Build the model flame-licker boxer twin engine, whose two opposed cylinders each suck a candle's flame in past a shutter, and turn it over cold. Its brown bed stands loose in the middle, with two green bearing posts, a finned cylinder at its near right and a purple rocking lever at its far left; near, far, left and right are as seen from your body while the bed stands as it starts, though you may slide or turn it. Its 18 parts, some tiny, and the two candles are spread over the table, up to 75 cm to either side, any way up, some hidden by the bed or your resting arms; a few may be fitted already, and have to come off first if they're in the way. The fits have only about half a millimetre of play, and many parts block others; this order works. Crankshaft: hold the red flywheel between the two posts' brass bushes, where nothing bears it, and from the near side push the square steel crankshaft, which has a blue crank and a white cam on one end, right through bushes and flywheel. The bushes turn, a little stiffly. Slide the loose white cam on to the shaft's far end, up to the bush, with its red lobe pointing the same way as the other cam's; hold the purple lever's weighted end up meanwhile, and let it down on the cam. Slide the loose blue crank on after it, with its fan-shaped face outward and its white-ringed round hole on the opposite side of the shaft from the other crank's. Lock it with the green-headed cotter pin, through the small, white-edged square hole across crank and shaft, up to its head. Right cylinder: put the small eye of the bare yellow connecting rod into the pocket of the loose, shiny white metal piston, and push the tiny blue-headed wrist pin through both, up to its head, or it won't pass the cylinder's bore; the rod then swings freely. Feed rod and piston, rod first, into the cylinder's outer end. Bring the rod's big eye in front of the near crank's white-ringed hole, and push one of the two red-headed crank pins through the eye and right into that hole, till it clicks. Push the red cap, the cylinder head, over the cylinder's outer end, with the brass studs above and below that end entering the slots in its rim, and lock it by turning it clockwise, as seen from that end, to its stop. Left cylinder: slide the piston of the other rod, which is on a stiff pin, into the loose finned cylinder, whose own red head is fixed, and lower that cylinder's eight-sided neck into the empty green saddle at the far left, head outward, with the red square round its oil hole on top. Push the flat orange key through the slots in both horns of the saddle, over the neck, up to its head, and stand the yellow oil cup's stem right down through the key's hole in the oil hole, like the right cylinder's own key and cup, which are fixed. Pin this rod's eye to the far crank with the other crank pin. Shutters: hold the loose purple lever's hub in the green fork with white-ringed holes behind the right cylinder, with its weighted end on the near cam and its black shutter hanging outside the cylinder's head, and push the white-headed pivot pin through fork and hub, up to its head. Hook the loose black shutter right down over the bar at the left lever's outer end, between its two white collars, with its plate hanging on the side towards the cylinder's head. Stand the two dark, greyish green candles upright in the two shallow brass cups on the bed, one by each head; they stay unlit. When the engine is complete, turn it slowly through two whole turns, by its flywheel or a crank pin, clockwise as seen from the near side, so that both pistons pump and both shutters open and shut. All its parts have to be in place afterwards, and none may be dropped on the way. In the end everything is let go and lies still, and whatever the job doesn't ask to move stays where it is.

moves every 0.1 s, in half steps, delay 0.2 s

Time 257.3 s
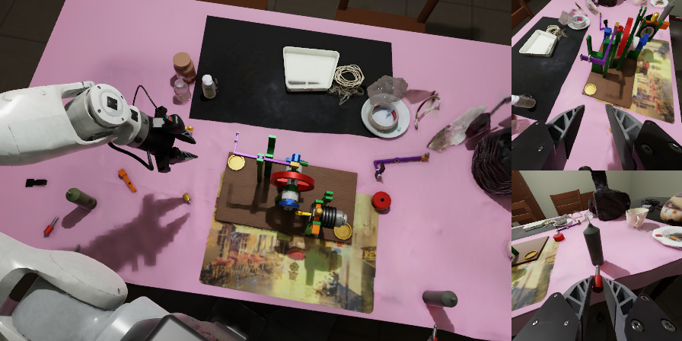C571 R602727220528549582589518459014e577619147 L463692327554584506512500401033e384591277

R245506652517480541490e527600542
R226470641519482544490e514612540
R248430626522488542490e500614534
R290410595523494540490e488604524
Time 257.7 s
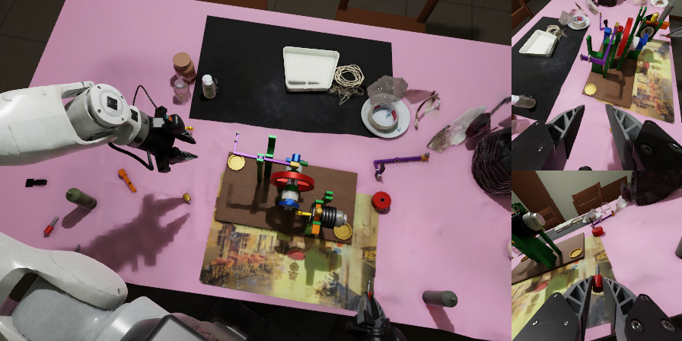C571 R556728251505544590587542474014e581636154 L463692327554584506512500401033e384591277

R345416561518498534490e482584516
R408442535511500521490e484554508
R460474514506500511490e491526505
R486496503
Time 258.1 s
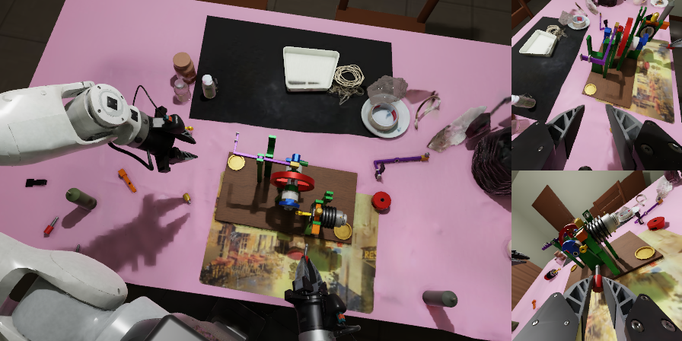C571 R527713265496533594578561482014e580650158 L463692327554584506512500401033e384591277

R496500500
hold
hold
R498500514500498504490e503506510
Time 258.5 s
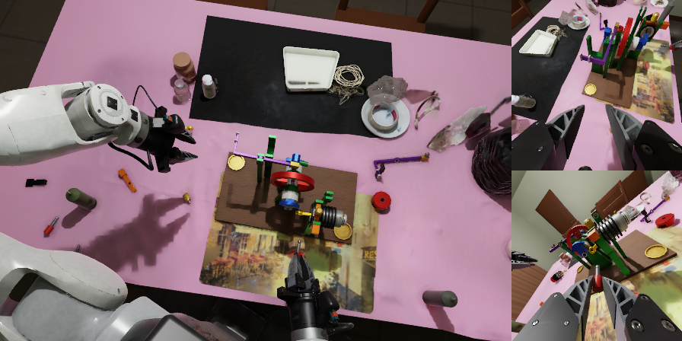C571 R524711266495531595576563483014e580653159 L463692327554584506512500401033e384591277

R498496548503496510490e508518532
R503486580511494512490e514524552
R504478577514494509490e513520550
R505480545508498503490e508510528
R499488516
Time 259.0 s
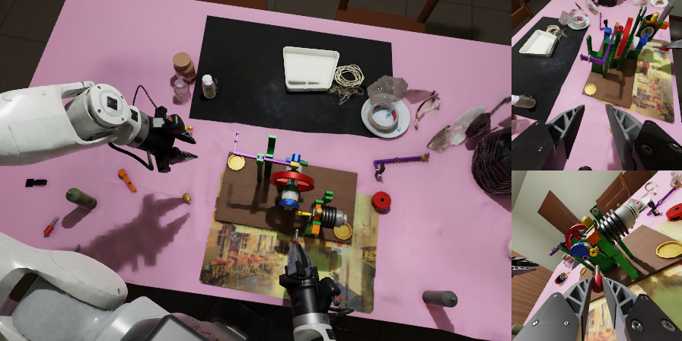C571 R524711275490529595571569486014e581656164 L463692327554584506512500401033e384591277

R497498504
hold
hold
hold
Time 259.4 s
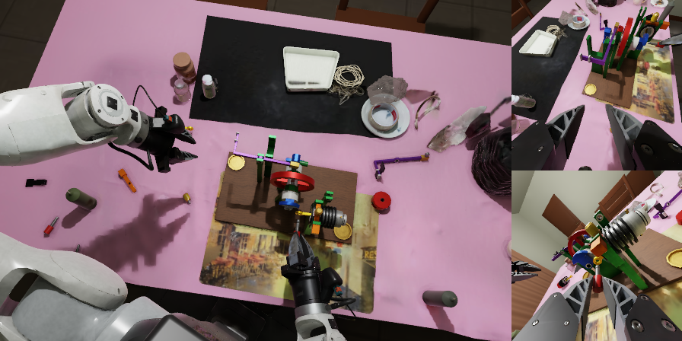C571 R524709279490527596571570488014e582657167 L463692327554584506512500401033e384591277

hold
R501500506
R503500510
R502498512502502499490
R503498514
R501498515
R503498514
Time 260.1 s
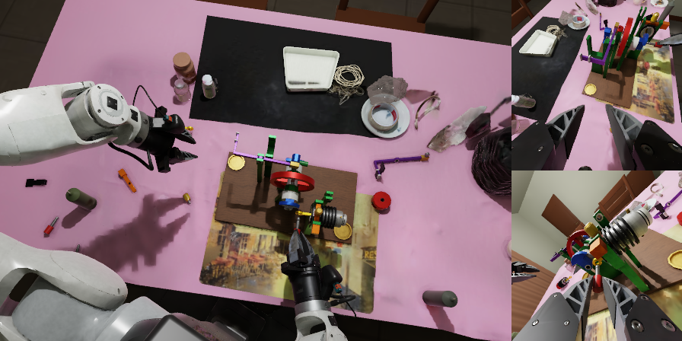C571 R524710280491527596571570488014e581658168 L463692327554584506512500401033e384591277

R503498514
R503498514
R503498514
R503498514
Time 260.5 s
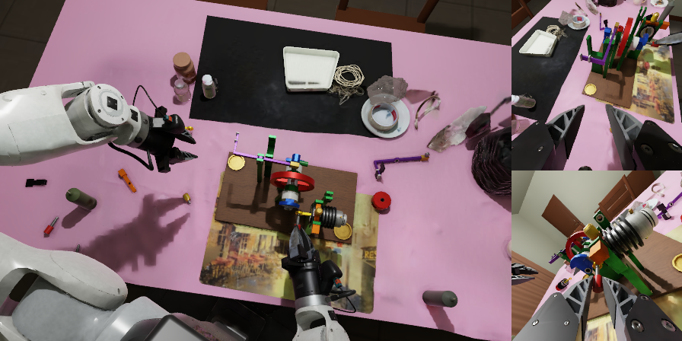C571 R525710283491527596571570488014e581659170 L463692327554584506512500401033e384591277

R499496503
R495496491
R487498493
R481502499
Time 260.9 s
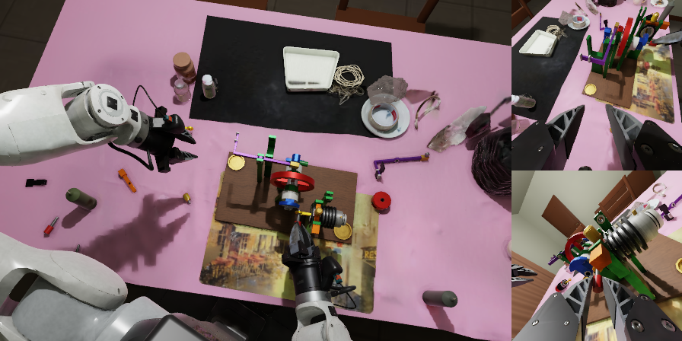C571 R525709284490526596571570488014e581660171 L463692327554584506512500401033e384591277

R476500501
R476500501
R482500500
R489500501
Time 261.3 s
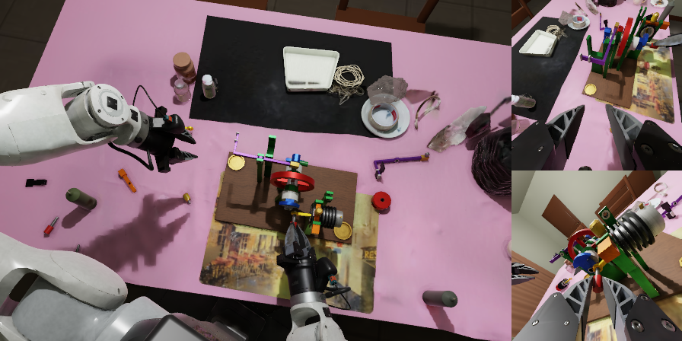C571 R522710284491526596571569488014e581662171 L463692327554584506512500401033e384591277

R491500500
R489500501
R487502500
R487502500
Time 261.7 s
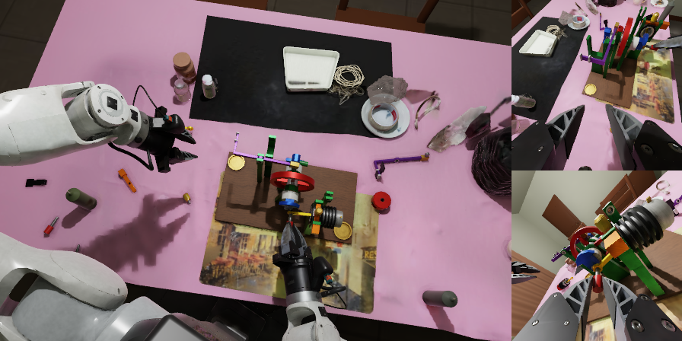C571 R520709284491526596571569488014e580663172 L463692327554584506512500401033e384591277

R491502500
R496500500
hold
hold
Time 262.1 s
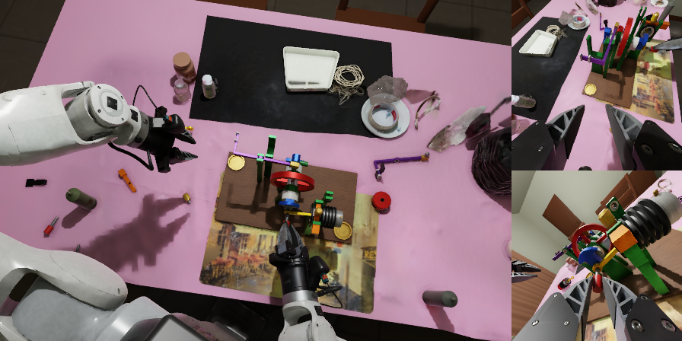C571 R518710285491526596571569488014e579665173 L463692327554584506512500401033e384591277

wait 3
R500500504
R501500511
R503500514
R504498516
R504498516
R503498514
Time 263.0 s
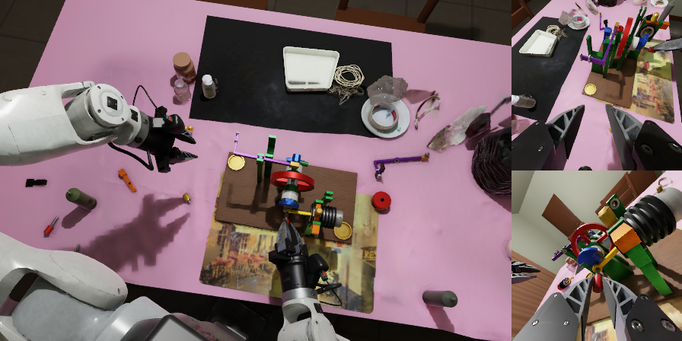C571 R518710286491526596571570488014e579665174 L463692327554584506512500401033e384591277

R504498512
R504500512
R504500512
R504500512
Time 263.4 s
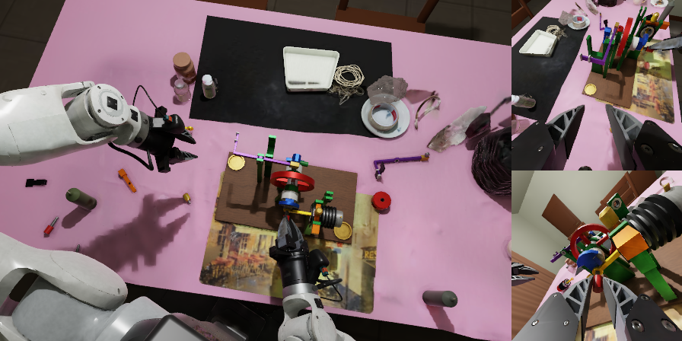C571 R518710289491527596571570488014e579666176 L463692327554584506512500401033e384591277

R504498507
R502498504
R502500504
hold
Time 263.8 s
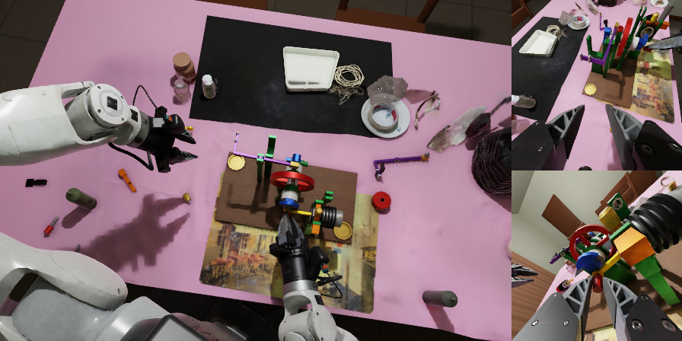C571 R519710290491526596571570488014e579666176 L463692327554584506512500401033e384591277

R501500502500502500514
R503500501499502498507
R501498502500500500505
hold
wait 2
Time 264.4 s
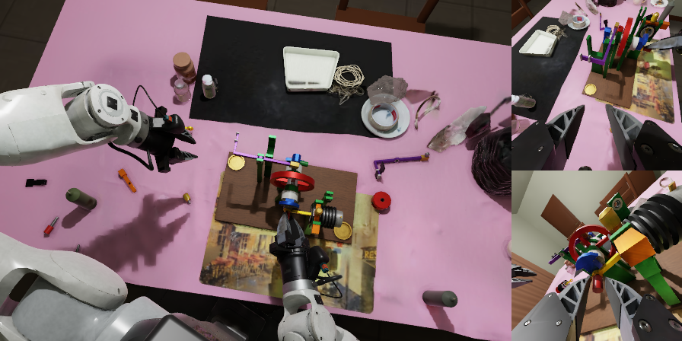C571 R519710290491527596571570487022e579667177 L463692327554584506512500401033e384591277

hold
R503498496
R503498494
R502496487
R502496483
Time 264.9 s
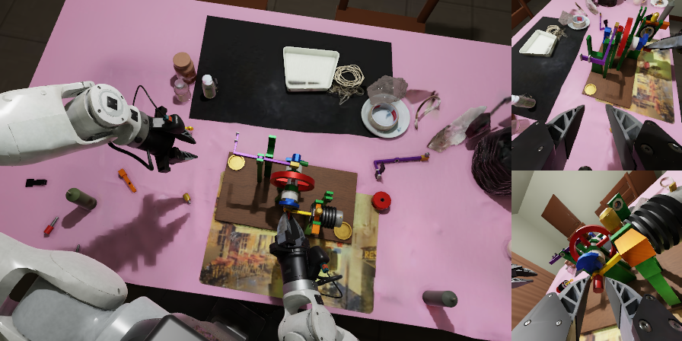C571 R519709290491527596571570487022e579666176 L463692327554584506512500401033e384591277

R501500481
R501500484
R500500487
R502500487
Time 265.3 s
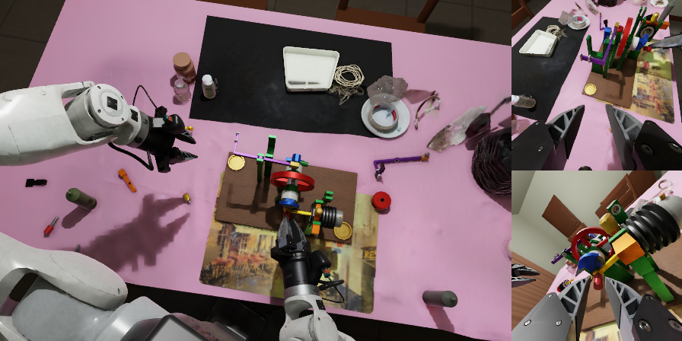C571 R519708287491526596571570488022e580664174 L463692327554584506512500401033e384591277

R502500487
R500498487
R500500491
R502502495
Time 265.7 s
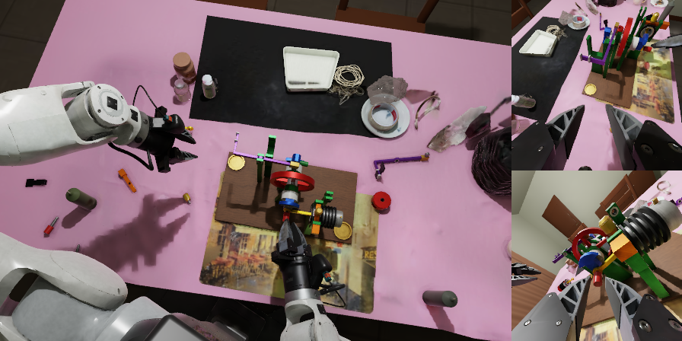C571 R519708285491526596571570488022e580663173 L463692327554584506512500401033e384591277

R501502497
hold
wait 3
R505500484498490488540
R512496471496480475540
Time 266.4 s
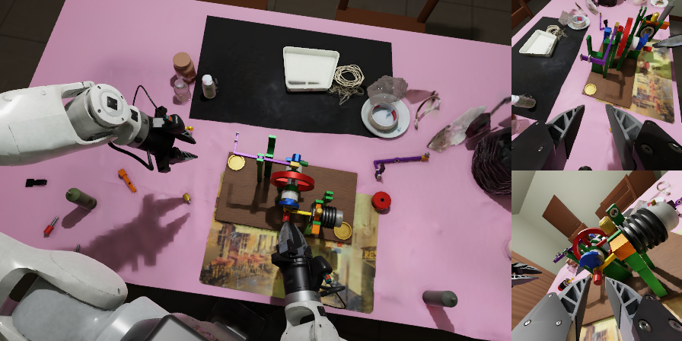C571 R520708285491526596571570488022e580662172 L463692327554584506512500401033e384591277

R526492468496476471532
R530490471498476470512
R532490470498478467500
R532490470497478468500
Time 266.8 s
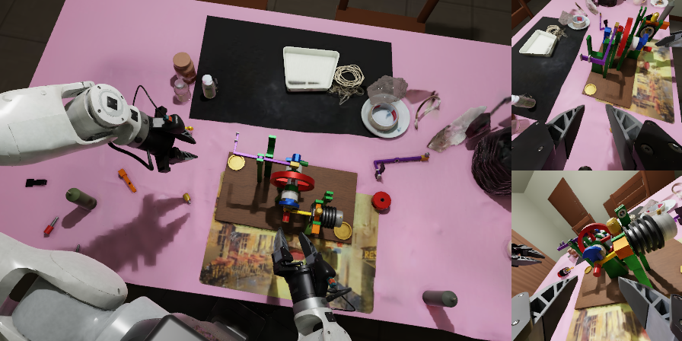C571 R521707279481531593582558497064e583654168 L463692327554584506512500401033e384591277

R532492470497478468500
R533490473499478469500
R533490473498476470500
R536488474497476468500
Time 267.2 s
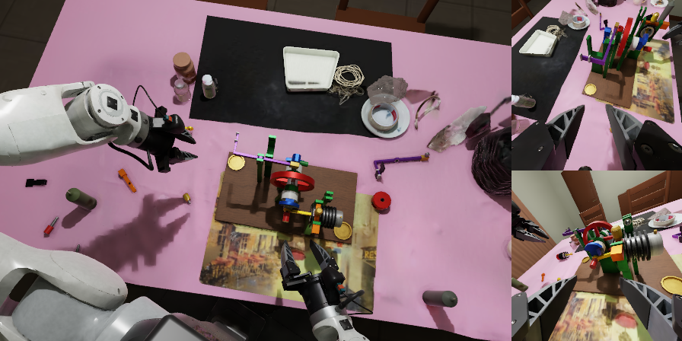C571 R525706272472538588592537514066e584641160 L463692327554584506512500401033e384591277

R538486478497478468500
R538488478498478470500
R537488480499478469500
R539488480497478468500
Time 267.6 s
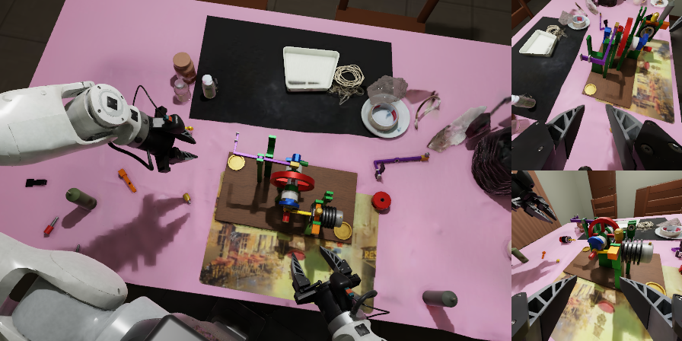C571 R531704266465547581594517530066e582631155 L463692327554584506512500401033e384591277

R537488480498476470500
R541486483499476469500
R544490484498478470500
R543488487498478470500
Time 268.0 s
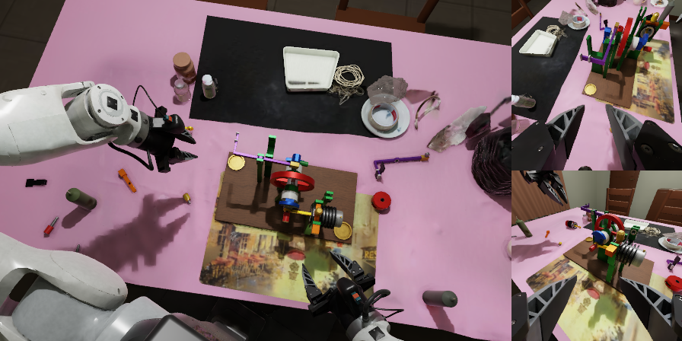C571 R536702262462556574589501545066e580625151 L463692327554584506512500401033e384591277

R542490489497478468500
R543488491498478470500
R544488493498476470500
R545490495499478469500
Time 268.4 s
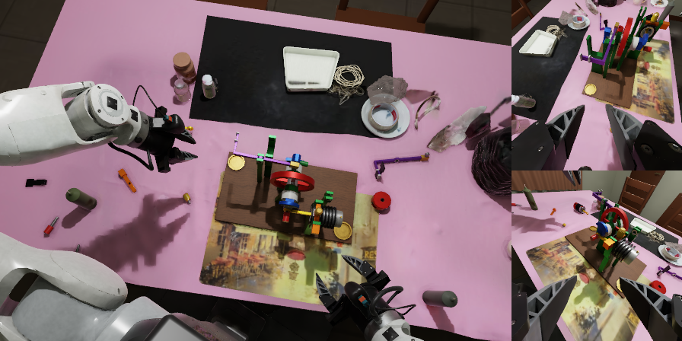C571 R543700259463566565576482562066e578620148 L463692327554584506512500401033e384591277

R544490497499478469500
R542490498498476470500
R529492503498486483500
R523494506500490487500
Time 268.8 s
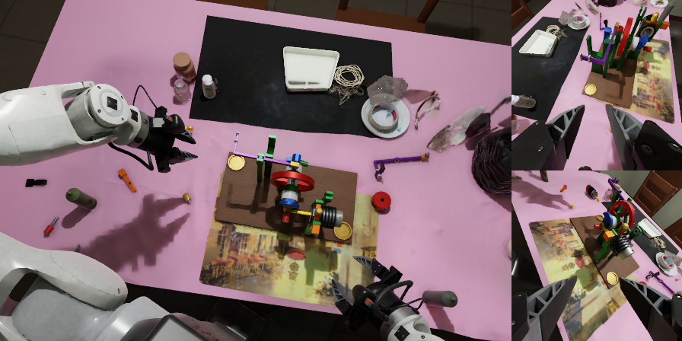C571 R552699257468576557558469575066e578620148 L463692327554584506512500401033e384591277

R524496503500486482500
R525494505500486482500
R513494507500492491500
R510494506500492491500
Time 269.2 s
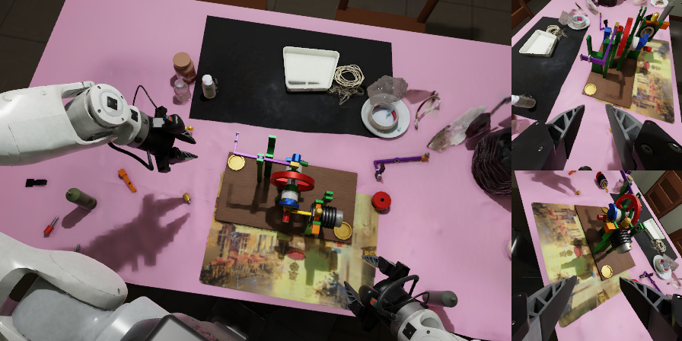C571 R556698257471580553548464580066e578620149 L463692327554584506512500401033e384591277

R514496504499492489500
R514496506500494491500
R512498505501494493500
R512498505500492491500
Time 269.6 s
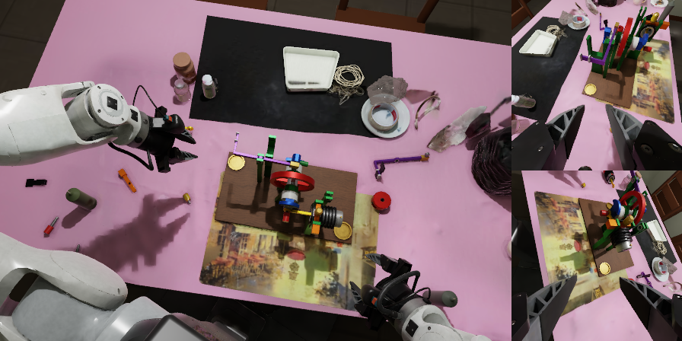C571 R558698257474582551542462583066e579621149 L463692327554584506512500401033e384591277

R512496505500492491500
R510496506501494493500
R505496504
R502496504
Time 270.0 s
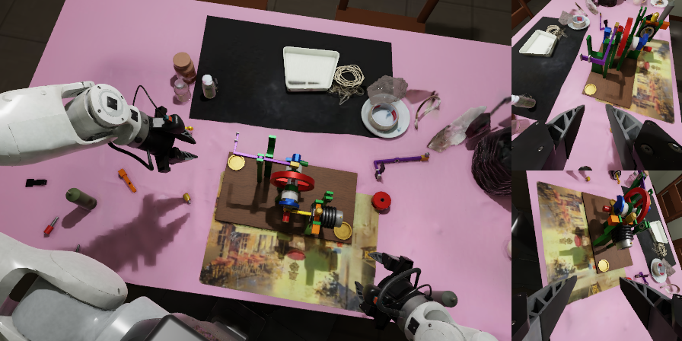C571 R560698258476583549535460585066e580622150 L463692327554584506512500401033e384591277

R502498504
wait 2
R516498505500490487500
R532496510499480476500
R533496516497476472500
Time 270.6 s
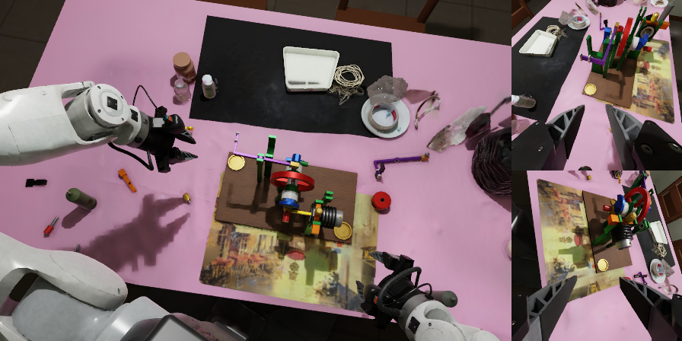C571 R561698258477584549533459585066e580623151 L463692327554584506512500401033e384591277

R533496519499476471500
R530498523499474473500
R532500522497474472500
R529500525497476472500
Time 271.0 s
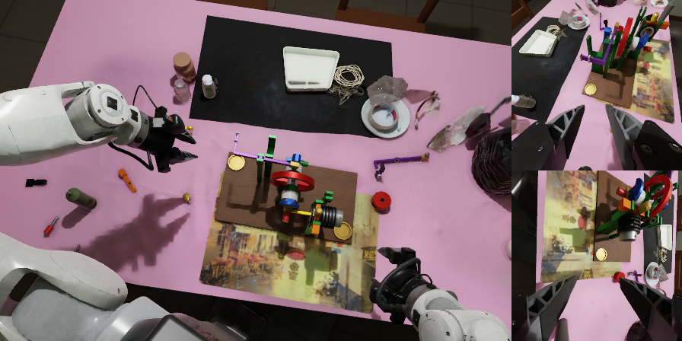C571 R570698260488590543506458590066e583627155 L463692327554584506512500401033e384591277

R527502529499476473500
R525504530499474473500
R524506528497474472500
R520508530497476472500
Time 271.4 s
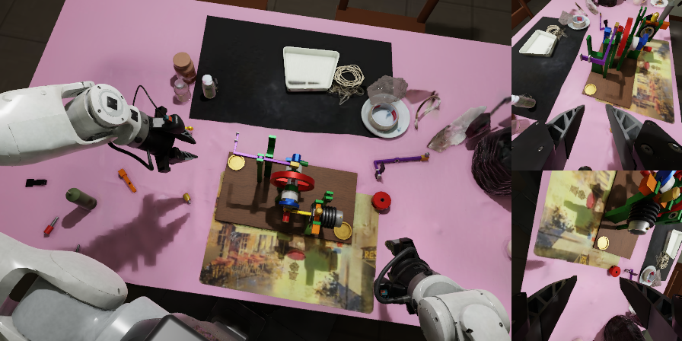C571 R576699265500592539480461590066e586632161 L463692327554584506512500401033e384591277

R519508533499476473500
R517510532498474474500
R519514531497474472500
R515514533497476472500
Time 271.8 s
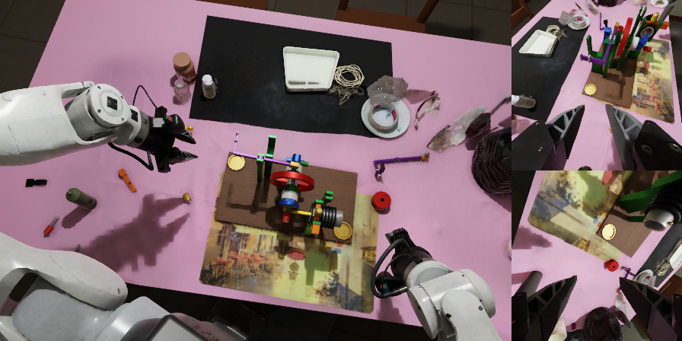C571 R582701270512592538457470585066e587638167 L463692327554584506512500401033e384591277

R512516532497476472500
R510516536498474474500
R509518534498474474500
R508520532497476472500
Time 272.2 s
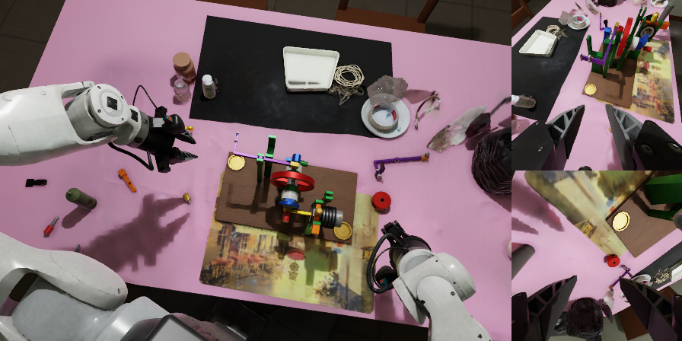C571 R585704275523589539440482578066e588642173 L463692327554584506512500401033e384591277

R503522532497476472500
R503532544497482481500
R503544553500488491500
R501536545500494496500
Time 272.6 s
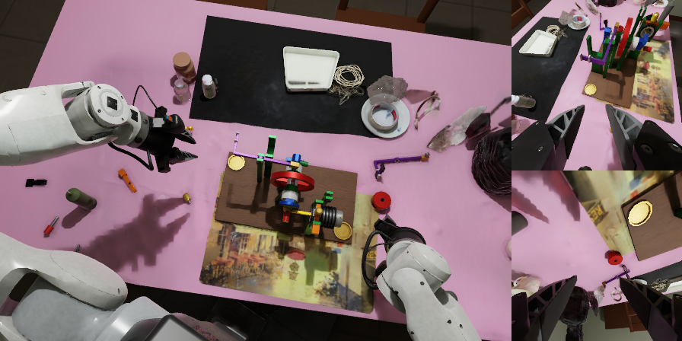C571 R589709283535584542424499566066e588647180 L463692327554584506512500401033e384591277

R495540541
R491548548
R488552549
R488534533
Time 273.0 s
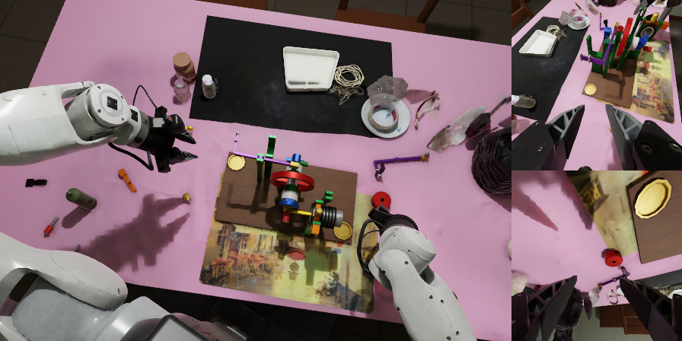C571 R589717292536583542423501564066e587652188 L463692327554584506512500401033e384591277

R489528526
R490528523
R489530522
R490524519
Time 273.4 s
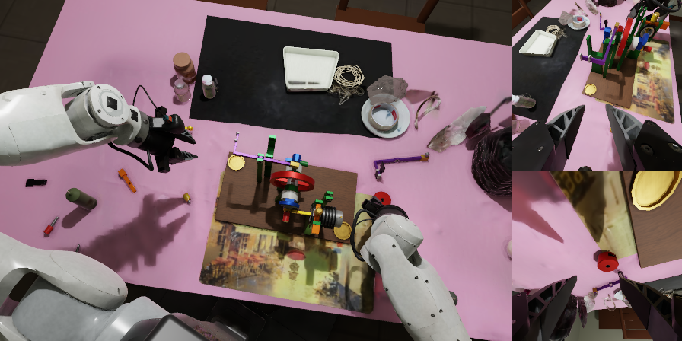C571 R588724298536583543423501564066e586656194 L463692327554584506512500401033e384591277

R490520516
R490516512
R493512508
R495510507
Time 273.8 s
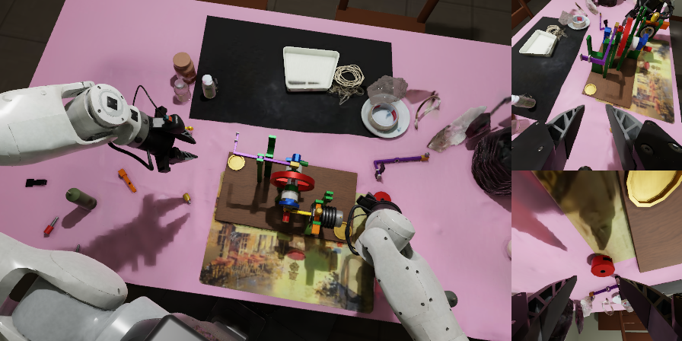C571 R587728301536583543423501564066e584659198 L463692327554584506512500401033e384591277

R496510509
R495510507
R495510507
R497508506
